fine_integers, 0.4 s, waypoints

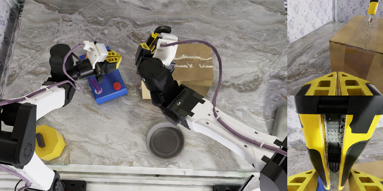R 392 4 261, 93 18 -31, 6 -94 -35, 35. L 409 111 163, 43 -88 -17, -89 -45 3, 0. Camera -3 -5 935, 35 3 -94, 4 -100 -2
39239,428,26114,-22989,2142,-16093,3472,40932,11123,16338,16978,-10181,14026,0

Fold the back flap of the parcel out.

39245,407,26118,-22992,2153,-16105,0,41227,10338,17087,16477,-10537,14225,0
